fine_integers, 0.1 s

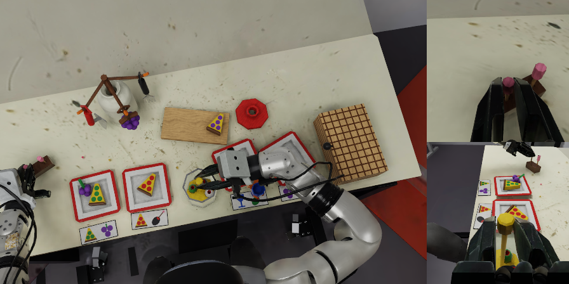R 226 -31 134, 1 95 -32, 100 -1 0, 15. L 348 345 56, 90 -3 -43, -4 -100 -1, 9. Camera 68 -26 935, 28 -6 -96, -20 -98 0
22647,-3076,13407,-14514,-14361,-10466,1505,34836,34524,5553,26490,-617,16626,937

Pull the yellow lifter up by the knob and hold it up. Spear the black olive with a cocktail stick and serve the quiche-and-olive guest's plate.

22637,-3077,15050,-14515,-14351,-10490,908,34837,34532,6770,26524,-594,16611,286
